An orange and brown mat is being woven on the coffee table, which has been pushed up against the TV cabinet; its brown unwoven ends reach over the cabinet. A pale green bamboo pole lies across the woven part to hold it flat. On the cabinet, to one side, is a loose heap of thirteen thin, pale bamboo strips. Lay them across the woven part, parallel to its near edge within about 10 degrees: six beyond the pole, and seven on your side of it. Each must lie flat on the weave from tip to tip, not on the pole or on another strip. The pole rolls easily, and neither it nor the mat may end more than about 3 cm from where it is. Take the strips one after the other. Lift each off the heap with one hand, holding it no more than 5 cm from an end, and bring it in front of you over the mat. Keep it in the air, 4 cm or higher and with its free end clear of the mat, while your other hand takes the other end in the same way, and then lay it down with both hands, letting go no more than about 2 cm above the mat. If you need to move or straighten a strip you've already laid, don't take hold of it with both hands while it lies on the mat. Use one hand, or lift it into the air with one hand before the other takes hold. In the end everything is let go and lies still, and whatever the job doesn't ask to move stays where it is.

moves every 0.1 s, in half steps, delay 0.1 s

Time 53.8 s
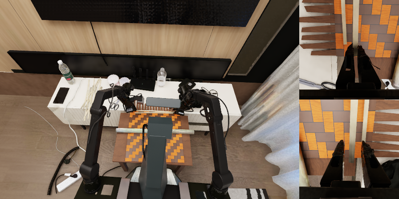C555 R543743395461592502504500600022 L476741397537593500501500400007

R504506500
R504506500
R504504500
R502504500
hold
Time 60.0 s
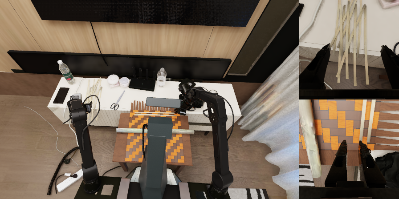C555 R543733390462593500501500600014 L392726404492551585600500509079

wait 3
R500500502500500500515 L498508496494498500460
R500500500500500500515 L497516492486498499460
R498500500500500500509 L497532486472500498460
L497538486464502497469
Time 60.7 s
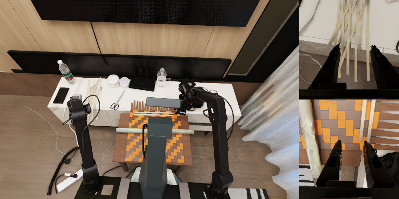C555 R543733390462593500501500600028 L391730402491558581599500511041

L493550482453500493481
L491558481447500494493
L491560483449500494500
L493566482453500493500
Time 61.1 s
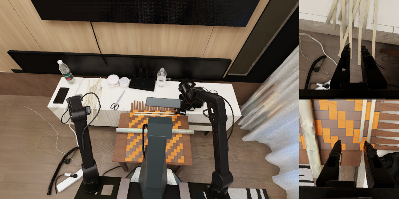C555 R543733390462593500501500600029 L389740398493582557599500512017

L497570490468500496500
L502574496480500497500
L506568498490502497500
L506560500
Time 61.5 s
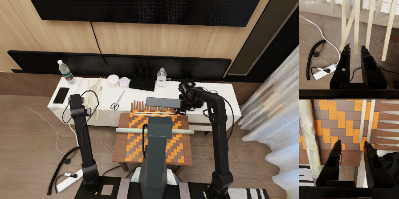C555 R543733390462593500501500600029 L388751395494591540599501513017

L504540504
L506530500
L506516498
L506508500
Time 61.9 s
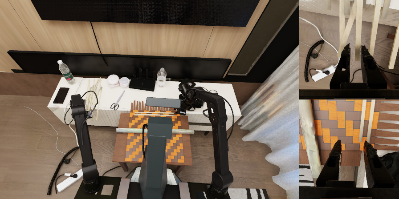C555 R543733390462593500501500600029 L387760396494592539599501513017

L506504500
L506504502
L506504502
L506504500
L504502500
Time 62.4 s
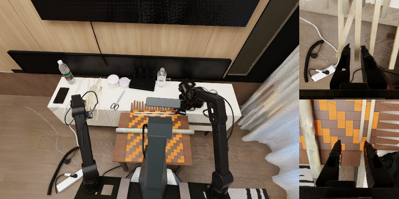C555 R543733390462593500501500600029 L388760396495592539599500512017

hold
hold
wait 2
L500500500500500500483
L500500500500500500483
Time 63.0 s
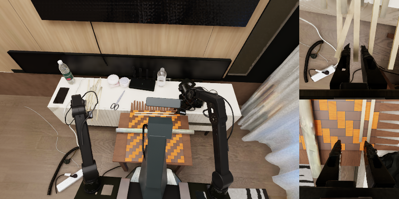C555 R543733390462593500501500600029 L388761396495592539599500512012

L500500500500500500494
L500500500500500500494
L500500500500500500494
L500488500
L500476500
L500450498
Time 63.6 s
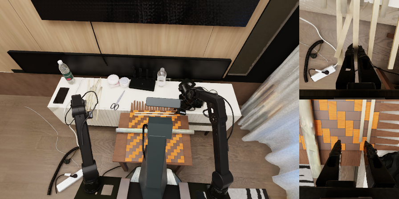C555 R543733390462593500501500600029 L388760395495592538599500512007

L500428500
L511406489504504502494
L522398474502508502494
L559428456502524502494
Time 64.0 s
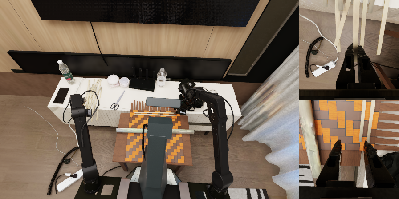C555 R543733390462593500501500600029 L391748393497593537599499510007

L588466444502536502494
L605494452498546498494
L608500474498552498494
L602496499500556498494
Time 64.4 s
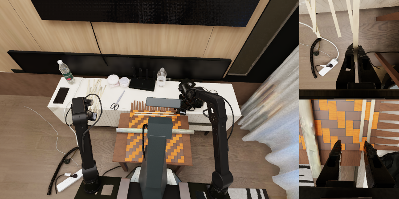C555 R543733390462593500501500600029 L407742384505593537599500485007

L601492511502556500494
L597496511502556500494
L597492517504558498494
L593494515502556498494
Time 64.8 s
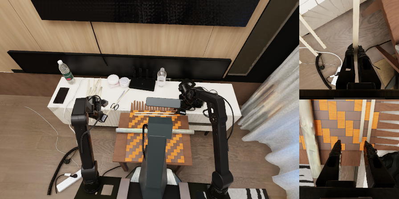C555 R543733390462593500501500600029 L424742384518593533588500452007

L593496515502556500494
L595498515500556500494
L597496517500556498494
L600496521502556498494
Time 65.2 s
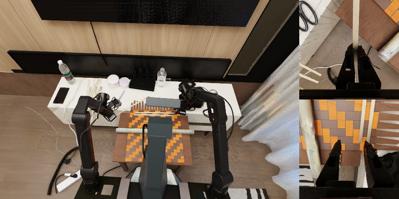C555 R543733390462593500501500600029 L445742386530593522558500419007

L602498521502556498494
L602498519500552500494
L598496519500548500494
L585496518502540498494
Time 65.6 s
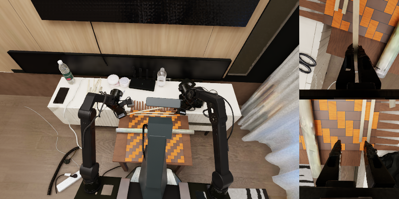C555 R543733390462593500501500600029 L463742388536593509524500403007

L573496517502532498494
L553496512502522500494
L541496511502516498494
L521496509502510498494
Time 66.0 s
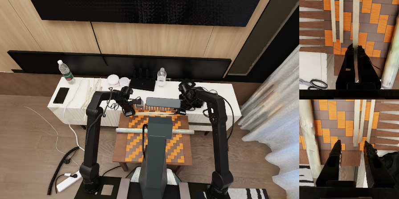C555 R543733390462593500501500600029 L476742390537593502505500400007

L508498505
hold
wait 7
R502512500498500502492
R502526500498502502492
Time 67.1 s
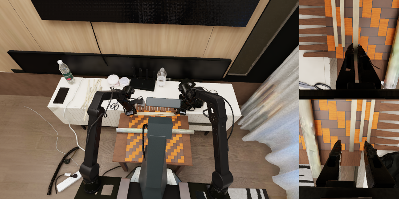C555 R543733390462592501501500600028 L478741391538593501501501400007

R504544500498504502495
R506560496
R506552496
R506540494
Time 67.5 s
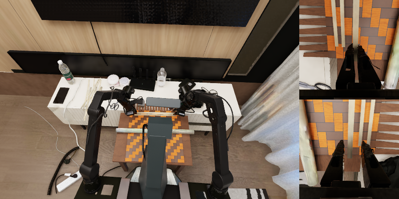C555 R542739390461592502503499600022 L478741391538593501501501400007

R504522498
R506510498
R504506498
R504504498
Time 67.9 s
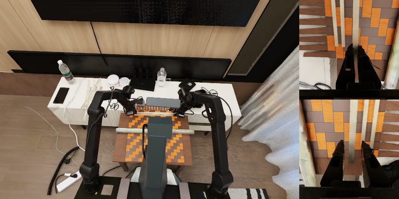C555 R542742390461592501503500600022 L478741391538593501501501400007

R504504498
R504504498
R504504500
hold
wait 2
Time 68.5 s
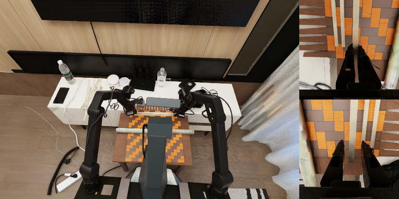C555 R543743390461592501503501600022 L478741391538593501501501400007

hold
R500500500500502500478
R500500500500502500478
R500500500500500500491
R500498500500500500494
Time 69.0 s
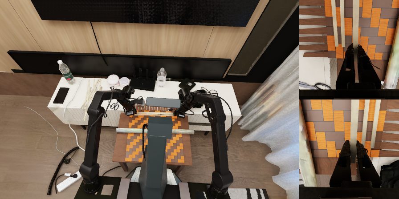C555 R543743390461592501503501600007 L478741391538593501501501400007

R500498500500502500494
R500498500500502500494
R500512502 L500512504
R500524504 L500524506
R501544508502500498494 L498548506
R498560506 L498562504
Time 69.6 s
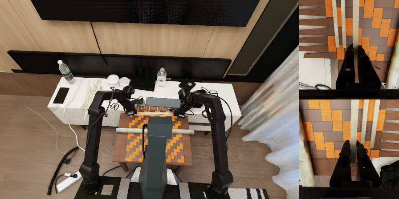C555 R543744390461592501504500600007 L478742392538593502501501400007

R498562500 L500562500
R498556498 L500554496
R498540498 L498538496
R496528498 L498526496
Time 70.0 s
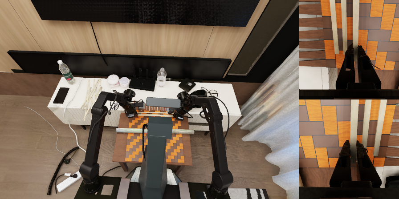C555 R543755392462593502504500600007 L478753393538593502501502400007

R496514498 L498514498
R498506500 L500508498
L500504498
hold
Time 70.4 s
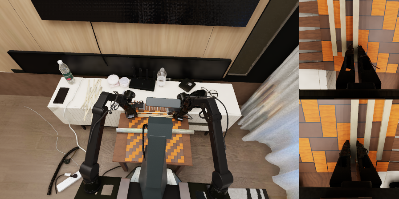C555 R543757391462593502504500600007 L478755393538593502501501400007

hold
L498504498
hold
hold
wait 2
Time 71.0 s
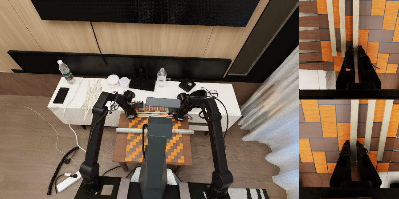C555 R543757391462592501504500600007 L478756393538592501501501400007

hold
R500496500500500500514 L500496500500500498540
R500494500500500500508 L500490500500500498540
R500474500 L498474500500498500540
R500456502 L498460502500498502540
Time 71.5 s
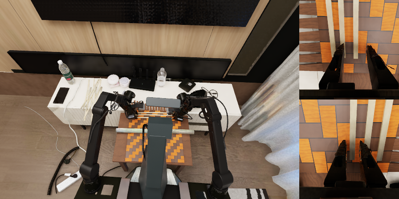C555 R543757391462592501504501600015 L478755392539592500501500400042

R500416504 L496422506502498500531
R498384504 L495394510504496500517
R497384492504498502500 L462404523505476492500
R496400478506498502500 L426432533507458485500
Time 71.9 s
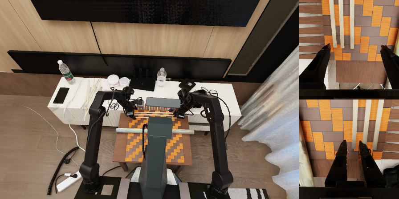C555 R543744390462592499503502600014 L477742392540591500503499400079

R498436468504498500500 L394466532505448486500
R498460466502496500500 L390478526505446486500
R500480478 L394482526507446487500
R501490490 L394480528509448487500
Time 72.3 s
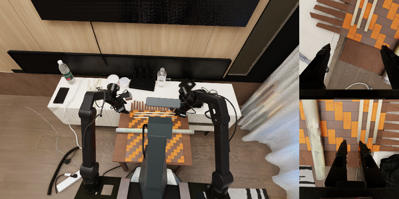C555 R543733386461592500501501600014 L460735398548586518536500407079

R502496496 L394482528509448487500
R502496498 L392486526509446489500
R502496498 L394486526513448489500
R502496498 L394486526515448491500
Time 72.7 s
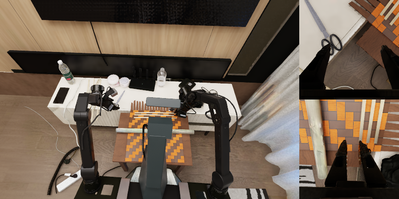C555 R543733385461592500501501600014 L441732404547578541566499425079

L392488526516448493500
L396488525516448493500
L396488525518448493500
L396490525518448495500
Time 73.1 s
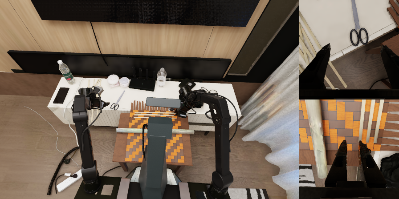C555 R543733385461592500501500600014 L421729410534569563588500453079

L393494524516448497500
L393496522516448499500
L399496523516450501500
L405496521516454501500
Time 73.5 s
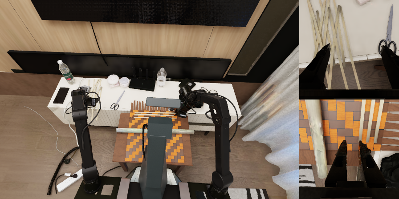C555 R543733385462592500501500600014 L402727416510560579599500487079

L421496518514462501500
L433496515510468501500
L451496512508476501500
L463494511508482501500
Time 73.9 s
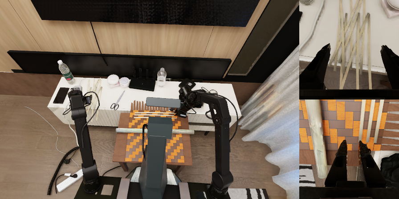C555 R543733385462592500501500600014 L389727419492554584600500510079

L478494508504490502500
L488496503
L492494503
L494496500
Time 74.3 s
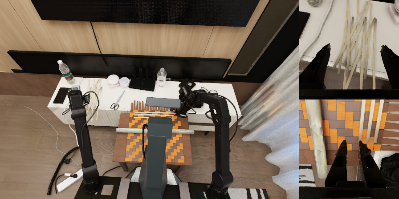C555 R543733385462592500501500600014 L385726420486552585599500516079

L494496500
L494496500
L496496502
hold
hold
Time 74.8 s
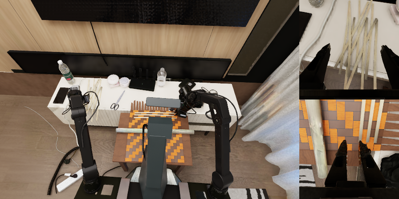C555 R543733385462592500501500600014 L384726420485551584599501517079

hold
hold
R500500500500500500515 L505508488494500498460
R500500500500500500515 L510518475488502497460
R500500500500500500509 L521536452476504496460
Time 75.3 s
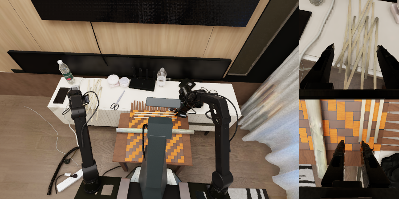C555 R543733385462592500501500600024 L384727419485553583598500518057

L527550434466506494469
L536566417455506491481
L540574409449506492493
L540576413451506491500
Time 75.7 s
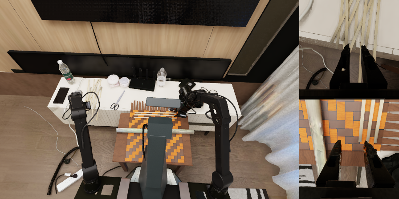C555 R543733385462592500501500600029 L388737406489573568599501515017

L539574421457506491500
L530574442470506494500
L521580458478504496500
L514576475488502497500
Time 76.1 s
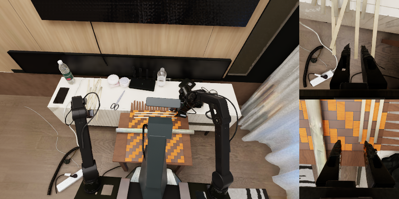C555 R543733385462592500501500600029 L393749394494587550599501512017

L509566489494502498500
L506548496
L506534496
L504518496
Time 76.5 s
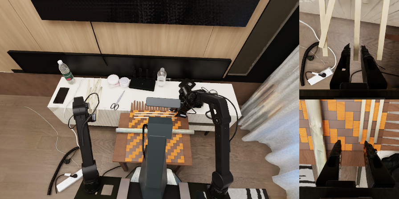C555 R543733385462592500501500600029 L394762392495589545599501511017

L504508498
L506504498
L506504498
L504504498
L504504498
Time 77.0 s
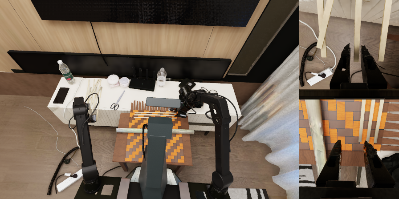C555 R543733385462592500501500600029 L395763392495589545599500511017

L504504498
L504502498
hold
hold
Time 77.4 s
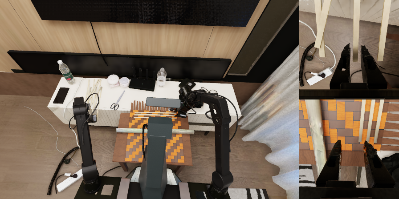C555 R543733385462592500501500600029 L395763391495590544599500511017

hold
hold
L500500500500500500483
L500500500500500500483
L500500500500500500494
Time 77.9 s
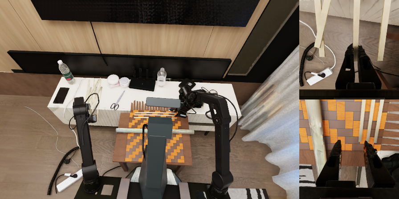C555 R543733385462592500501500600029 L395763391495590544599500511007

L500500500500500500494
L500500500500500500494
L500488500
L500478500
L500452500
L500430502500500500494
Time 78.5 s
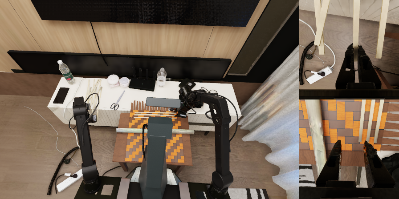C555 R543733385462592500501500600029 L396762390496590543599500511007

L506404500496502500494
L512386495492504503494
L551412480496520502494
L586444470502532502494
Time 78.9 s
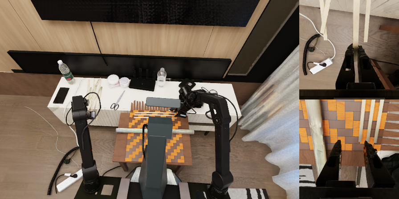C555 R543733385462592500501500600029 L399746388497592538600500508007

L602482467498546498494
L599496477498554498494
L586498500500556500494
L583496510500556498494
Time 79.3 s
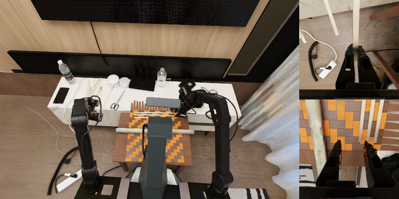C555 R543733385462592500501500600029 L414742383507593537598501481007

L579496512500556498494
L579496514502558498494
L583498508500558498494
L585498506500556498494
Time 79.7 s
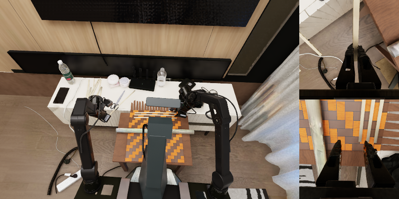C555 R543733385462592500501500600029 L432742384522593530579501439007

L589496508502556498494
L591498508502556500494
L595498507500554500494
L599498509500554498494
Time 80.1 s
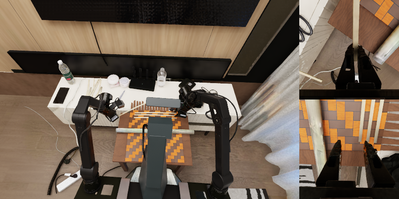C555 R543733385462592500501500600029 L449741385532593519550501413007

L599498509500552498494
L597498509500548500494
L585498508500538500494
L573496509502532498494
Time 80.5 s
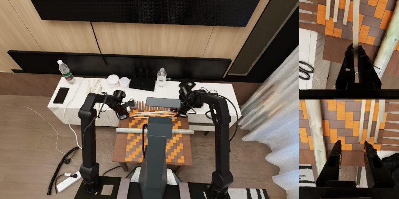C555 R543733385462592500501500600029 L465742385536593508521500402007

L551496506502524498494
L538498505502516498494
L518498505500508500494
L508498503
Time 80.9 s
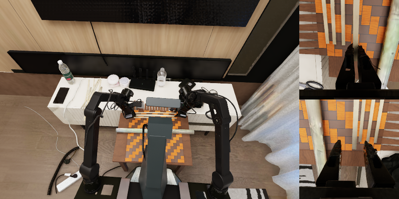C555 R543733385462592500501500600029 L477741386538592501503500400007

hold
hold
hold
hold
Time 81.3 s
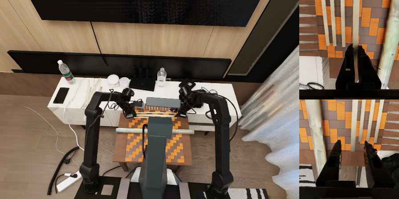C555 R543733385462592500501500600029 L477741386538592501503500400007

R500524502500502500492
R500548504500502502492
R502556502
R506558498
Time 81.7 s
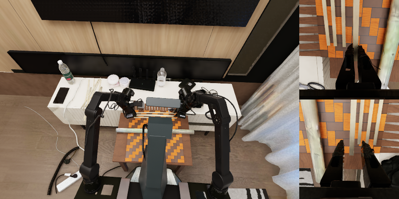C555 R542736385461592502502499600022 L477741386538593501502500400007

R504536498
R504518498
R502506502
R502504502
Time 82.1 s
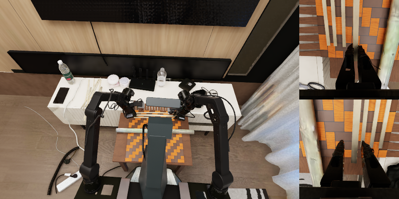C555 R542742385461592500502500600022 L477741386538593501502500400007

R502502502
R502502502
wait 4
R500500500500500500478
R500500500500502500478
R500500502500502500491
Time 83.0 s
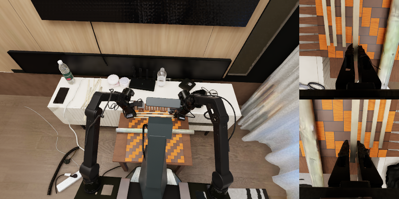C555 R543742385461592501502500600008 L477741386538593501502500400007

R500500500500500500493
R500500500500500500493
R500500500498500500493
R500512502 L500514502
R500524504500502498493 L500526504
R500546502 L498546506500502498494
